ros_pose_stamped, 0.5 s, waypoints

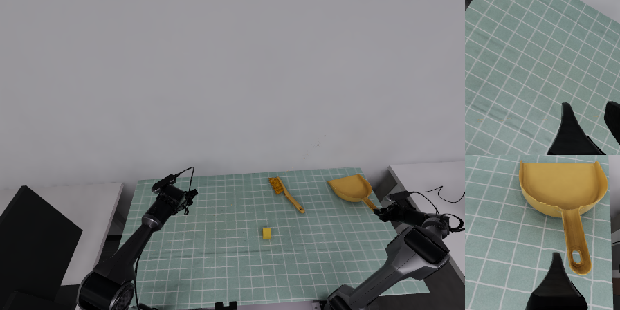R 335 -610 109, 65 7 -76, 16 -99 4, 61. L 341 219 229, 40 10 -91, 49 -87 12, 35. Camera -91 26 972, 67 -1 -74, -5 -100 -3
right_pose: {position: {x: 0.3352, y: -0.6100, z: 0.1091}, orientation: {x: -0.935, y: -0.081, z: -0.346, w: 0.009}}
right_gripper: {position: 0.0607}
left_pose: {position: {x: 0.3413, y: 0.2192, z: 0.2290}, orientation: {x: 0.943, y: 0.259, z: 0.210, w: 0.006}}
left_gripper: {position: 0.0352}

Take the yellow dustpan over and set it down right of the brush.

right_pose: {position: {x: 0.3190, y: -0.6112, z: 0.1407}, orientation: {x: -0.927, y: -0.069, z: -0.367, w: -0.019}}
right_gripper: {position: 0.0605}
left_pose: {position: {x: 0.3416, y: 0.2188, z: 0.2289}, orientation: {x: 0.942, y: 0.262, z: 0.210, w: 0.004}}
left_gripper: {position: 0.0354}
